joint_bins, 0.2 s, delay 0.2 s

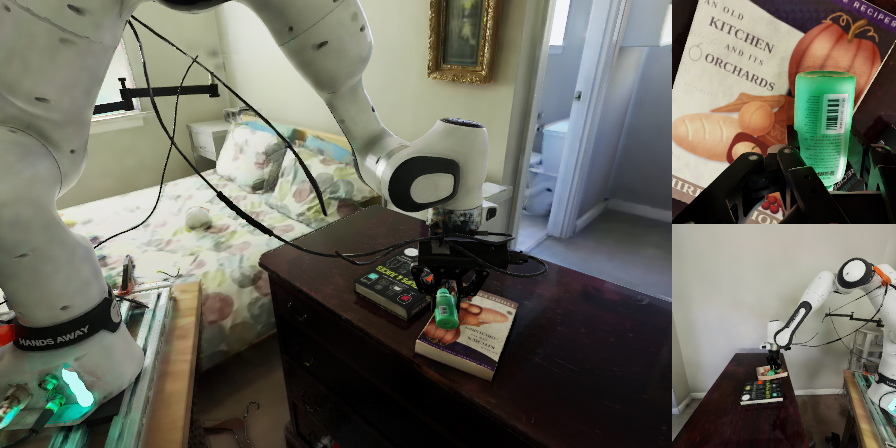R joints -4 34 4 -114 -6 149 -62, 602 4 47, -1 0 -100, -92 39 1, 39. Camera 280 -536 520, 19 88 -43, 97 -24 -6

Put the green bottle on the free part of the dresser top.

135 122 129 123 128 127 139 1
